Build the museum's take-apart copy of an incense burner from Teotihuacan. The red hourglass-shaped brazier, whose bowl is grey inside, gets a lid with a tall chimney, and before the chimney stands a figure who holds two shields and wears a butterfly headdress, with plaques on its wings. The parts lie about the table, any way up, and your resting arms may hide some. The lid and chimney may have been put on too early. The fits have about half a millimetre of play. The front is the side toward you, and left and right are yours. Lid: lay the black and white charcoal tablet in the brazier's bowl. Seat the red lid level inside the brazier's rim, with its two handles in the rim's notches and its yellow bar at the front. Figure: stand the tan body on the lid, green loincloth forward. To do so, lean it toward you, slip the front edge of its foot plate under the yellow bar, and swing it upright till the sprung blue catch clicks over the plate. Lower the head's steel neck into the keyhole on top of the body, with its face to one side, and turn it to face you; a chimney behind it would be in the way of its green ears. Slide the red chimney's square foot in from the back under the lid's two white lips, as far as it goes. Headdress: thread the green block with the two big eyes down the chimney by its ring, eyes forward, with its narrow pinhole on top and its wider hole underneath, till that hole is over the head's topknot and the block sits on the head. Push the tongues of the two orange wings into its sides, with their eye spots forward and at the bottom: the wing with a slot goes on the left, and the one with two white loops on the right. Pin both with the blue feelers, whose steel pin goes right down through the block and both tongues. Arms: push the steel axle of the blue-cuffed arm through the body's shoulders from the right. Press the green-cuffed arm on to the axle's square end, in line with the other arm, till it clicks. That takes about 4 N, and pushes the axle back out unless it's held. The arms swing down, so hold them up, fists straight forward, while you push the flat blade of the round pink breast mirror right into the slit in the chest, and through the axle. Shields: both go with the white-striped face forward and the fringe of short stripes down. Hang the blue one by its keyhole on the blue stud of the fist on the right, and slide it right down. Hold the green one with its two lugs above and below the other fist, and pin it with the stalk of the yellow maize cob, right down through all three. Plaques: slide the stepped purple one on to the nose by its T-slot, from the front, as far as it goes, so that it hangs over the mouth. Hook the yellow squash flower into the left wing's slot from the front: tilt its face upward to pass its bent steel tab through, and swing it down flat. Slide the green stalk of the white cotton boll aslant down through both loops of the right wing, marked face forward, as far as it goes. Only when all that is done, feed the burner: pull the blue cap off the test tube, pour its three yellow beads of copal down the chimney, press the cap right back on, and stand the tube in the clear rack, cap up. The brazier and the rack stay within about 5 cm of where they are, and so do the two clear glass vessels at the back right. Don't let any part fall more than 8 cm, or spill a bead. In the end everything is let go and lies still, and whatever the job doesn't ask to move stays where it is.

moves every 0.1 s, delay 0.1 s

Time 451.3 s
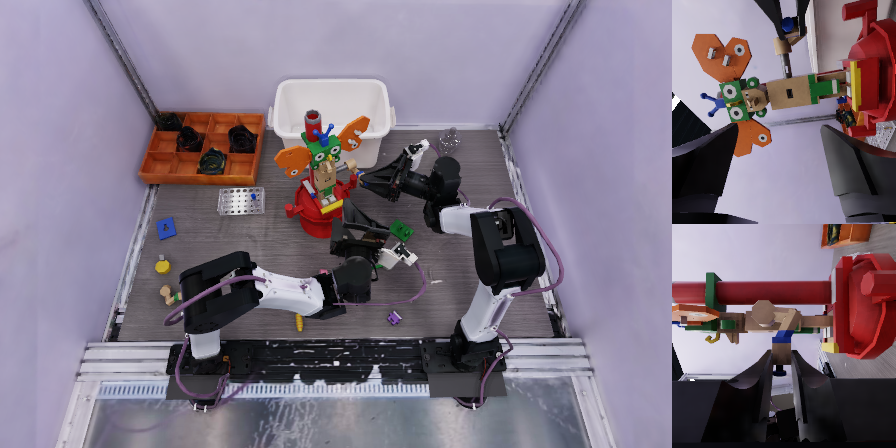C560 R517686388411499545500600501018 L504679363507498600479598504086

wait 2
R498501498
R495501497
R492500495
R491501495
R492501496
R490501495
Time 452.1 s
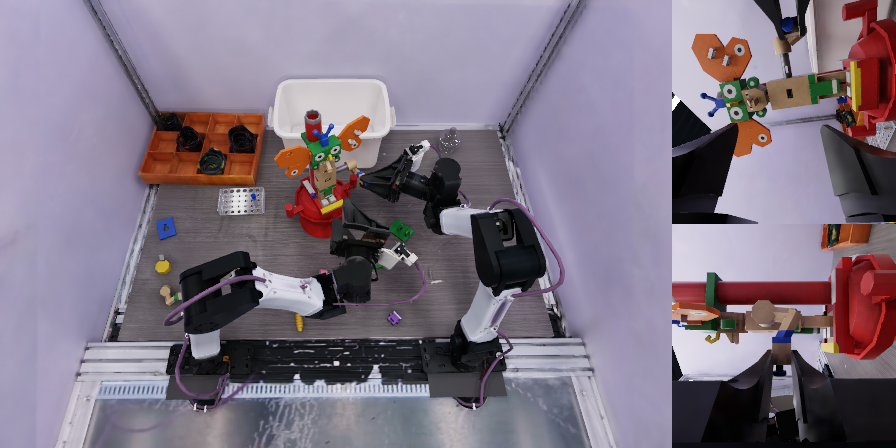C560 R517686387412499547500600502018 L504679363507498600479598504086

R487501494
R488501494
R487501494
R487501493
R488500494
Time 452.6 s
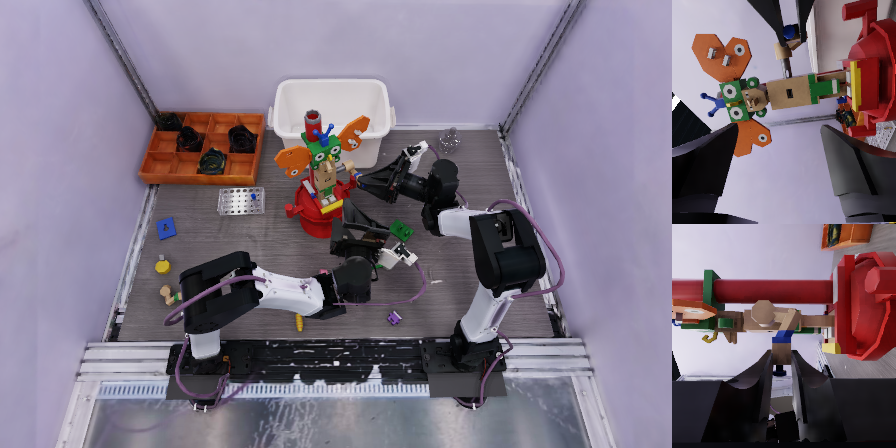C560 R515686386412499547500600502018 L504679363507498600479598504086

R490501495
R492501496
R493501497
R493501497
R493501497
R494501497
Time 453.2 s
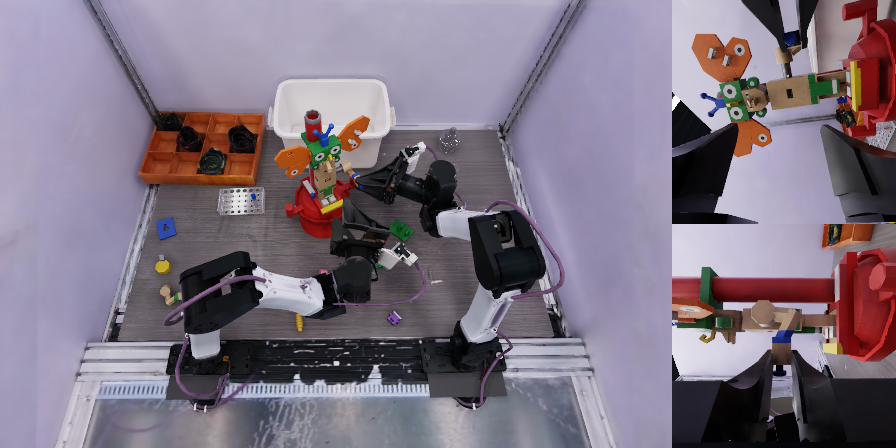C560 R513686386411499546500600503018 L504679363507498600479598504086

R496501498
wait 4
R498501499
R497501498
R495500497
R494501497
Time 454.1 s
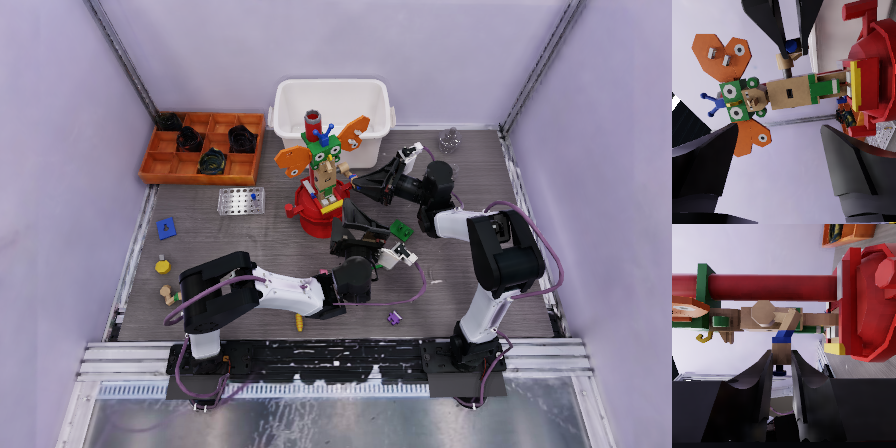C560 R512686385411499546500600503018 L504679363507498600479598504086

R496501498
R498501499
hold
hold
hold
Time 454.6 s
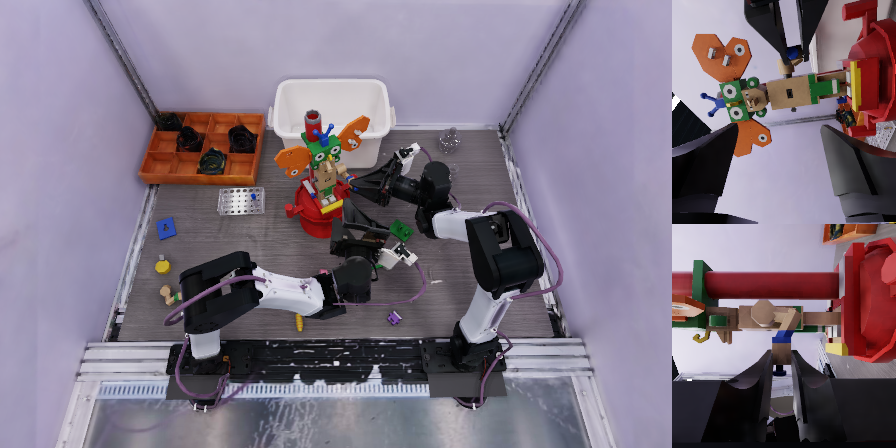C560 R510686384411499545500600502018 L504679363507498600479598504086

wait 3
R499500499
R497501498
R496500497
R494501497
R494501497
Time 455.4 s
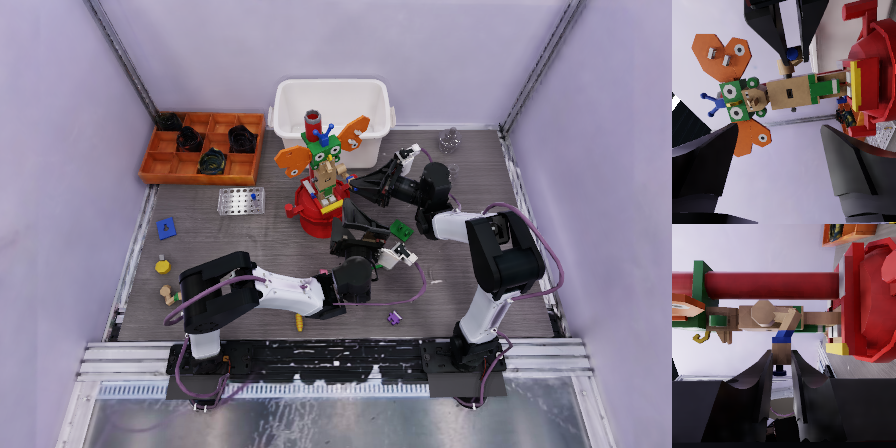C560 R510686384411499547500600502018 L504679363507498600479598504086

R495501497
R495501497
R495501497
R495501498
R495501498
R496501498
R496501498
R496501498
R496501498
R498501499
R503501501
